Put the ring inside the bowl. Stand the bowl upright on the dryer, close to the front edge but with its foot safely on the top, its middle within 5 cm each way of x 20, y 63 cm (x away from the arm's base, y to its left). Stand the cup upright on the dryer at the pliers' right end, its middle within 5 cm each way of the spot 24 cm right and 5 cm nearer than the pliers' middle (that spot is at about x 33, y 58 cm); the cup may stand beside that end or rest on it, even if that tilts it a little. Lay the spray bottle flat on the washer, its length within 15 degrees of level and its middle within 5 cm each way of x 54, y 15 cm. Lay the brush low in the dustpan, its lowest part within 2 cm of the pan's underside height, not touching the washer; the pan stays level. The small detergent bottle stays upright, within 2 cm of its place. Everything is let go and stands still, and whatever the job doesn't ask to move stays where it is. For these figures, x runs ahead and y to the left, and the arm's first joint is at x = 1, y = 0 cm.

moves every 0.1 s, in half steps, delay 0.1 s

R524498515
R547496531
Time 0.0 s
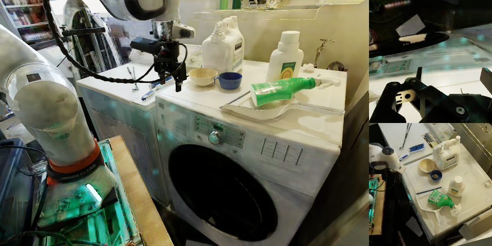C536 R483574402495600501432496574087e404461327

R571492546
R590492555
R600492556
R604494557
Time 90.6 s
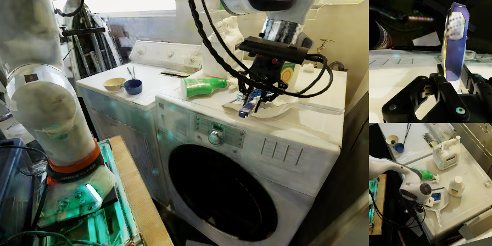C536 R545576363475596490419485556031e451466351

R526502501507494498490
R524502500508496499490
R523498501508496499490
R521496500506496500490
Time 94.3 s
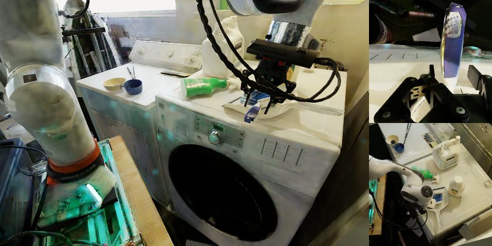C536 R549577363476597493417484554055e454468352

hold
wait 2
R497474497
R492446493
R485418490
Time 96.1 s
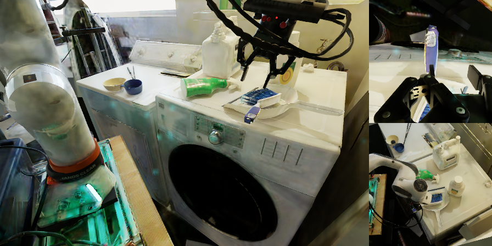C536 R544555361476597495417482553055e444463344

R508496497
R507498501
R506502502
R504504501
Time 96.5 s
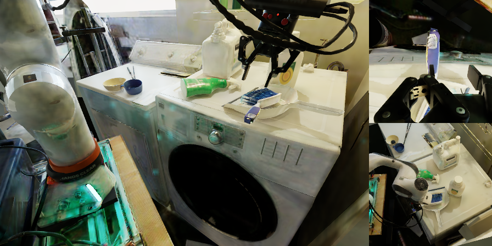C536 R544554360476597493417484554055e444463345

R503504500
hold
hold
hold
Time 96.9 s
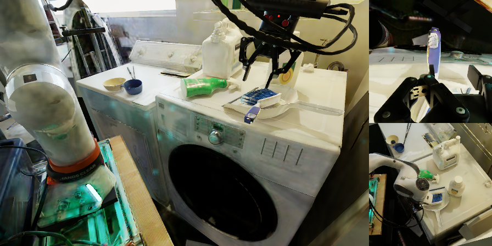C536 R545555360476597492417484554055e445463346

hold
hold
hold
hold
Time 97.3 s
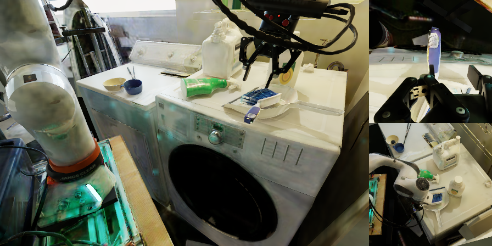C536 R545555360476597492417484554055e445463346

hold
hold
hold
hold
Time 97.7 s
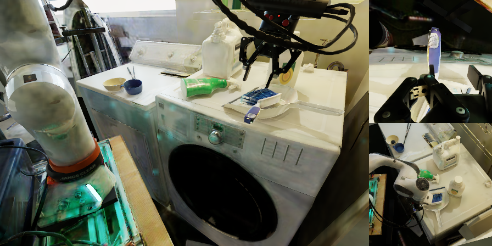C536 R545555360476597492417484554055e445463346

hold
hold
hold
hold
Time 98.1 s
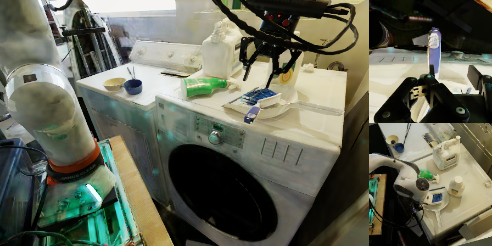C536 R545555360476597492418484554055e445463346

done
